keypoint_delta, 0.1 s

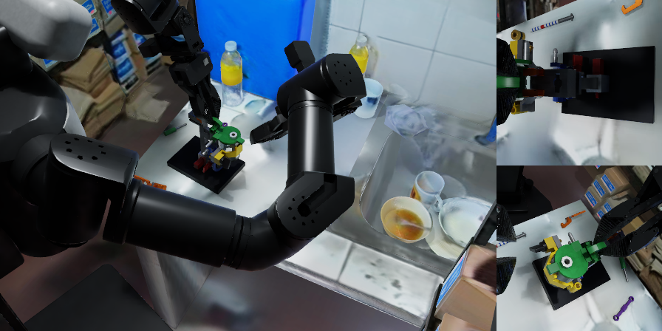R 20 841 801, -59 78 24, 75 40 54, 15. L -83 879 905, 31 92 -22, 58 0 81, 10. Camera 1068, 0 76 65, 100 0 0

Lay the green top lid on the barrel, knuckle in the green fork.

R500500500497498498503502502 L500500499507500512493500492
